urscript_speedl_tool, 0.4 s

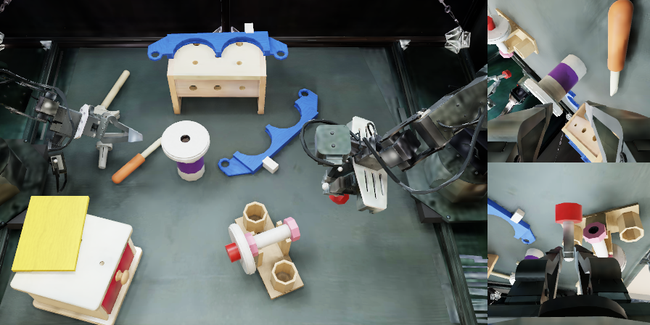R 157 695 411, -51 86 10, 0 12 -99, 11. L -201 757 558, 85 52 -3, -38 66 65, 38. Camera 857, 2 84 55, 100 -2 0

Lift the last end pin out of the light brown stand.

speedl(in_tool([0.082, -0.085, 0.047, -0.09, 0.62, -0.22]), a=5) # right
rq_move(255) # right
speedl(in_tool([-0.032, 0.005, 0.033, 0.48, 0.23, -0.50]), a=5) # left
rq_move(95) # left
